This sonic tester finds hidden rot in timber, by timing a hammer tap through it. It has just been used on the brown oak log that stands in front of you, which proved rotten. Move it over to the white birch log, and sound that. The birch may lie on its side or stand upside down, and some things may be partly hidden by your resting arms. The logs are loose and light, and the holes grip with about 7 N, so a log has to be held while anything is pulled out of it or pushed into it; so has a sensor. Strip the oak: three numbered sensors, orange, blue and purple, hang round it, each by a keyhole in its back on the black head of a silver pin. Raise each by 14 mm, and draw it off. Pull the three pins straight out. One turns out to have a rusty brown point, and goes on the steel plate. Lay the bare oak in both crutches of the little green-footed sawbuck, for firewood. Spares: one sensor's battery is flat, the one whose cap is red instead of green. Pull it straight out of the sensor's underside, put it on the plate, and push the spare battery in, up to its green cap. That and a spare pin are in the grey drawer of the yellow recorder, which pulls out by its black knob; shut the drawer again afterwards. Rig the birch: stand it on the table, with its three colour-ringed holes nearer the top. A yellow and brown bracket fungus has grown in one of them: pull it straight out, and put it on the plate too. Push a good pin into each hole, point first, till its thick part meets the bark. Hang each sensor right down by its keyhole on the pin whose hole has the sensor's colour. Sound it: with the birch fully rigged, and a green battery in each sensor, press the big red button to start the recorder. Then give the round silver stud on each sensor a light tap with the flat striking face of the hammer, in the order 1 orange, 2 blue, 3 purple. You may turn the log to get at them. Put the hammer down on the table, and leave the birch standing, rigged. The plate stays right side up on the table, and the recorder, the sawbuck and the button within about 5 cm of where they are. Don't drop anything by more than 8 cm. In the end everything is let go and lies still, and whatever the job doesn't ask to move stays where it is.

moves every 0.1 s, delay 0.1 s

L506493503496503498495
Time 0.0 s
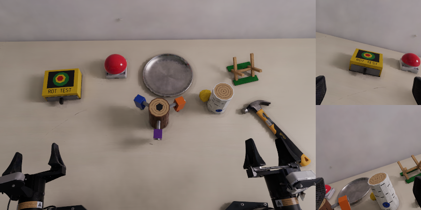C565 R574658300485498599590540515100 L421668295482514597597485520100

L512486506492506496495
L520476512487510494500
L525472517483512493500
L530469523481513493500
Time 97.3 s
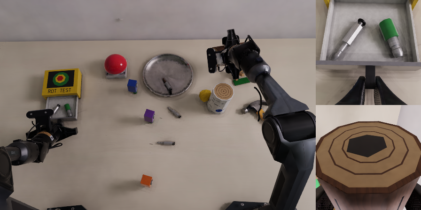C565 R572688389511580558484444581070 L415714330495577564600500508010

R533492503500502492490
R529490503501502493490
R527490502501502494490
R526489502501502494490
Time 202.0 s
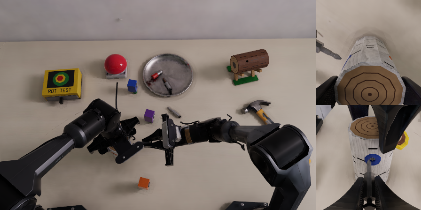C565 R493697307409541494493499600011 L475692307502600501417502444070

R500506505
R500506505
R500505504
R500504502
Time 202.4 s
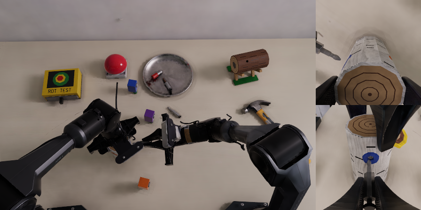C565 R493698308410543495494499600011 L475692307502600501417502444070

R500502501
hold
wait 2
R496500500
R493500500
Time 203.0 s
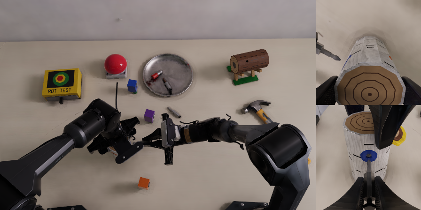C565 R493698308410543495494499600011 L475692307502600501417502444070

R489500500
R487500500
R486500499
R487500499
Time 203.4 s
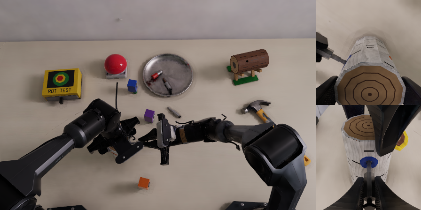C565 R488698307410543495494499600011 L475692307502600501417502444070

R491500500
R493500500
R492500500
R490500500
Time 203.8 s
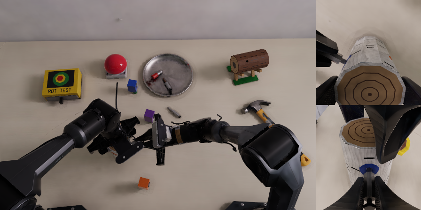C565 R486699307410543495494499600011 L475692307501600501418502443070

R491500500
R492500501
R493500501
R495500501
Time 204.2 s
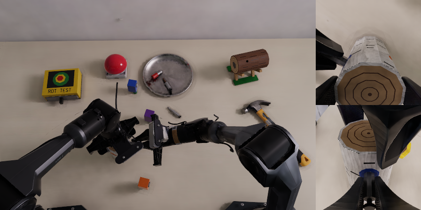C565 R484699307410543495494499600011 L475692307501600501418501443070

R495500501
R496500501
R496500501 L502500501
R496500500 L503500500
R497500500 L503500500
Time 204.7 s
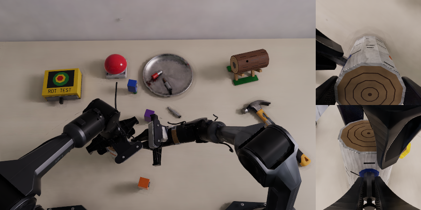C565 R484699307410543495494499600011 L474692307501600500418501443070

R497500500 L503500500
R498500500 L504500500
R498500501 L504500501
R498500500 L504500501
R498500501 L504500500
R498500501 L504500500
R498500500 L504500500
R498500501 L504500501
R498499501 L504500501
R498500500 L504500501
R500500501 L504500500
R502500501 L504500500
L504500500
L504500501
R502500501500500500520 L504500501
R501499501500500500520 L504500500
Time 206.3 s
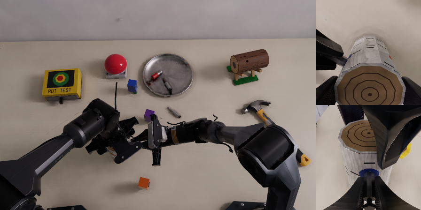C565 R483699307410543495494499600015 L474692307500600500418500443070

R502500501500500500514 L504500500
R503500500 L504500501
R512498500 L504500501
R520496499 L504500501
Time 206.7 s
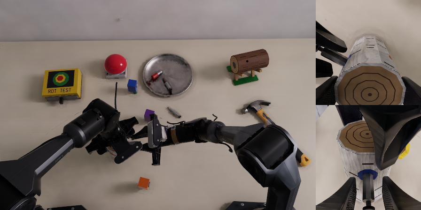C565 R484699308410543495494499600029 L474692307500600500418500443070

R526493506502501500525 L504500500
R527489511505503500525 L504500500
R520486522510507500513 L504500500
R514485531514510499500 L504500501
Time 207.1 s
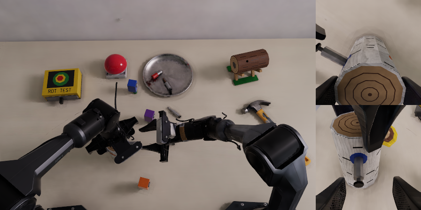C565 R491697312410545501499496600054 L474692307500600500418500443070

R509489525512508499500 L504500501
R511490530512510497500 L504500501
R512487535514512496500 L504500501
R511488530512511497500 L504500501
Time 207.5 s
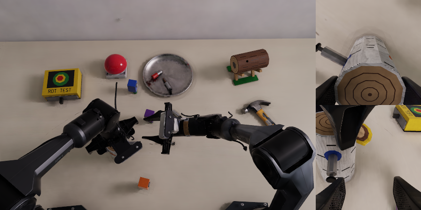C565 R494695322413546517510483598054 L474692307500600500418500443070

R513486533512512496500 L504500501
R516484536513513496500 L504500501
R515485531511511496500 L504500501
R519484532511512495500 L504500500
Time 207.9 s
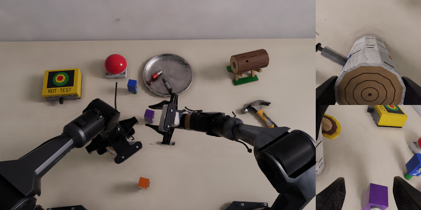C565 R498693333419547534521470593054 L474692307500600500418500443070

R522483534511514494500 L504500500
R520485528510512494500 L504500501
R523484528509513493500 L504500501
R528483529509514492500 L504500501
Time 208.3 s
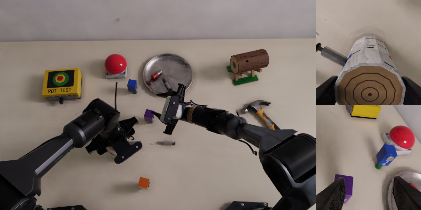C565 R504690342428549548531460586054 L474692307500600500418500443070

R525484525508512493500 L504500500
R529484524506513492500 L504500500
R533483523505514491500 L504500501
R530485520505512492500 L504500501
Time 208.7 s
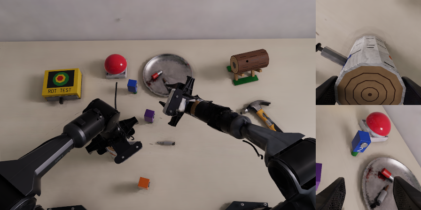C565 R513687350441552561539452579054 L474692307500600500418500443070

R528486515503511493500 L504500501
R527488511502510493500 L504500500
R528487510501511493500 L504500501
R529487510501511493500 L504500501
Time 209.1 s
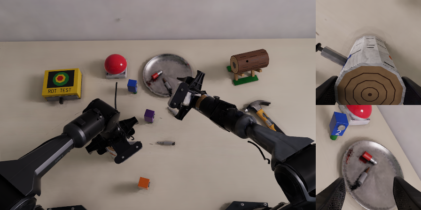C565 R521685354453556568544447573054 L474692307500600500418500443070

R535488502496511491500 L504500501
R540489495491512489500 L504500500
R533495486485508491500 L504500500
R523501481481504493500 L504500500
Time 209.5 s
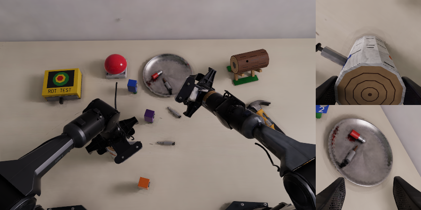C565 R533683353469567568546448572054 L474692307500600500418500443070

R502514487480498498500 L504500501
R487523495479495502500 L504500501
R486520501486494502500 L504500500
R481523503487493504500 L504500500
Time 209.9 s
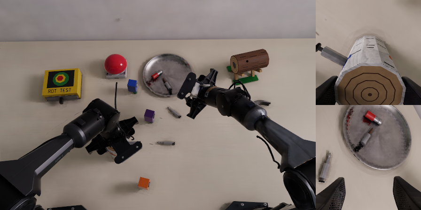C565 R531689350468580550544466583054 L474692307500600500418500443070

R477525505488492506500 L504500500
R479522506489492506500 L504500501
R475520506490491509500 L504500501
R470519507491490511500 L504500501
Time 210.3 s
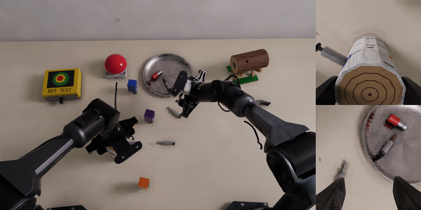C565 R523697351458584536539481590054 L474692307500600500418500443070

R475514506493491509500 L504500501
R472513507494491512500 L504500500
R468512509495490515500 L504500500
R476508508497491512500 L504500500
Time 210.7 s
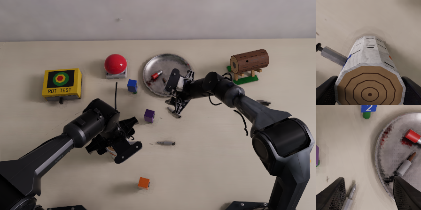C565 R513703354444579525532493594054 L474692307500600500418500443070

R474505510498491514500 L504500501
R471503513500491517500 L504500501
R468502518502491521500 L504500501
R469500519504492522500 L504500501
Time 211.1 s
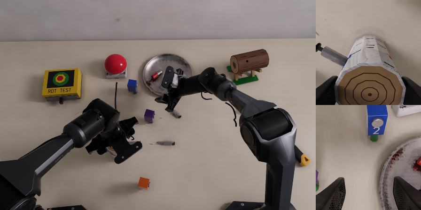C565 R502706358429568517524500597054 L474692307500600500418500443070

R480497513503494516500 L504500501
R483496511504496511500 L504500501
R483496509503497509500 L504500500
R484496508503498507500 L504500500
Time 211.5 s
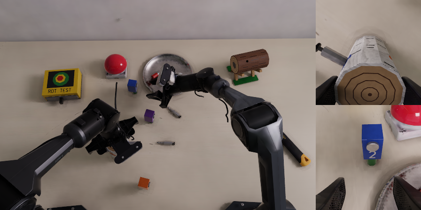C565 R495706363419556517521501598054 L474692307500600500418500443070

R485498504502498505500 L504500501
R486498501501498503500 L504500501
R487498500501498502500 L504500501
R488498500 L504500500
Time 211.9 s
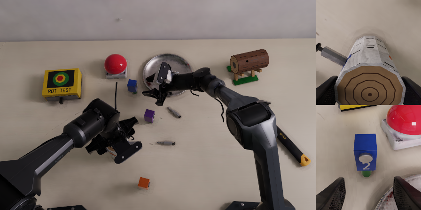C565 R491707365417553517520501598054 L474692307500600500418500443070

R490498500 L504500500
R493498500 L504500501
R493499501 L504500501
R493499502 L504500501
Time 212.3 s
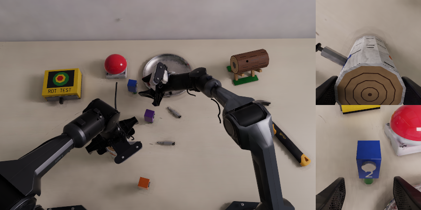C565 R489707365416552516519500598054 L474692307500600500418500443070

R495499501 L504500500
R497499501 L504500500
L504500501
L504500501
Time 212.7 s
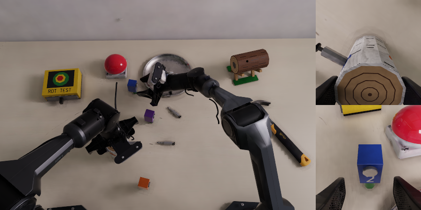C565 R487707365416552516519501598054 L474692307500600500418500443070

L504500501
L504500500
L504500500
L504500500
L504500501
L504500501
L504500501
L504500500
L504500500
R493501501 L504500501
R486502503 L504500501
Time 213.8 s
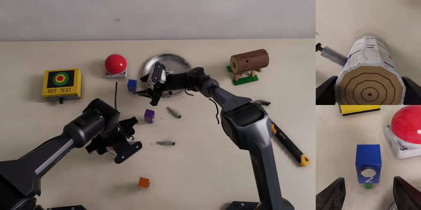C565 R487707365416552516519500598054 L474692307500600500418500443070

R479505504 L504500501
R477508504 L504500500
R483508502 L504500501
R490506501 L504500501
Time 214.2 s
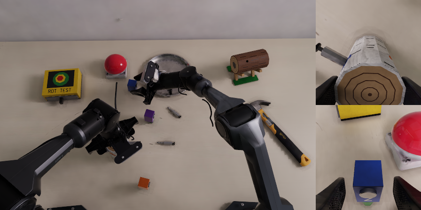C565 R480708366416552516519500598054 L474692307500600500418500443070

R496504501 L504500501
R499503501 L504500500
R501503501500501499464 L504500500
R501503501500501499464 L504500501
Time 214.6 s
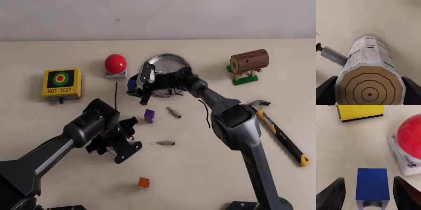C565 R478708366416552516519500598041 L474692307500600500418500443070

R501503501499501500478 L504500501
R502502500499501500491 L504500501
R501502500500501500491 L504500501
R501502500500500500491 L504500501
R501495499 L504500501
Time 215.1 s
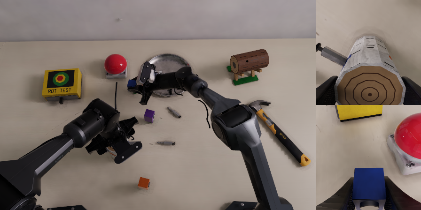C565 R478708367416552517519500598028 L474692307500600500418500443070

R501488499 L504500500
R500469499 L504500500
R500451499 L504500501
R504447501500502498490 L504500501
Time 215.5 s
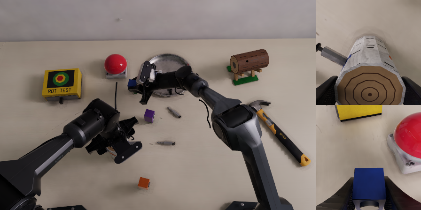C565 R479705367417554517521501598028 L474692307500600500418500443070

R508450503501503496490 L504500500
R518474507500508491490 L504500500
R527496511500512487490 L504500501
R522502510501509491490 L504500501
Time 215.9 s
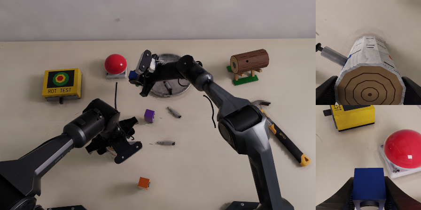C565 R483695368424561522527500596028 L474692307500600500418500443070

R526507513502511490490 L504500500
R532507516504513489490 L504500500
R527502515504512491490 L504500501
R531499518506513491490 L504500501
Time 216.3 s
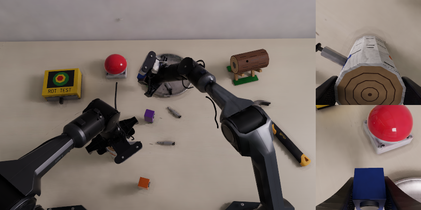C565 R492701372436570531538494592028 L474692307500600500418500443070

R536497520507514490490 L504500501
R530495517507512492490 L504500500
R534491519509513492490 L504500500
R537489521512514491490 L504500501
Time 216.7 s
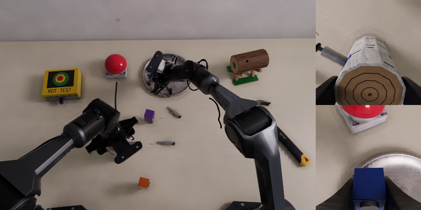C565 R501703376448574542548485586028 L474692307500600500418500443070

R531487518510512494490 L504500501
R532481519514511494490 L504500501
R535476520517512495490 L504500501
R526477517514509497490 L504500501
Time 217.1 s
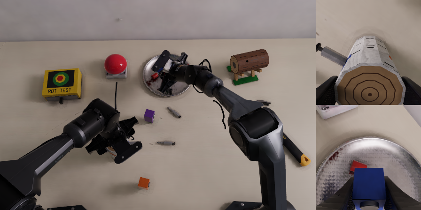C565 R512702381461573556557471577028 L474692307500600500418500443070

R523469516518506499490 L504500500
R521462513521505500490 L504500500
R517454509525502502490 L504500500
R512449505527499504490 L504500501
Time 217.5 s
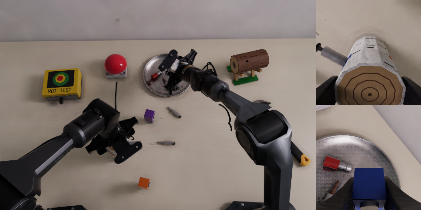C565 R519695384466562571560457567028 L474692307500600500418500443070

R501455497521494506490 L504500501
R491464490515491508490 L504500501
R485471486510489508490 L504500500
R483474484508488509490 L504500500
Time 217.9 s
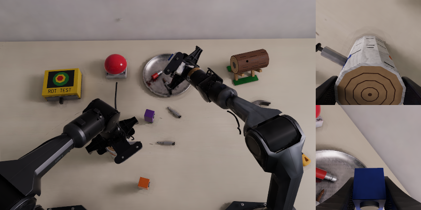C565 R518686382457547577558449563028 L474692307500600500418500443070

R481475477506486510490 L504500500
R479475469506483511490 L504500501
R482478473505486509490 L504500501
R482481470502485508490 L504500501
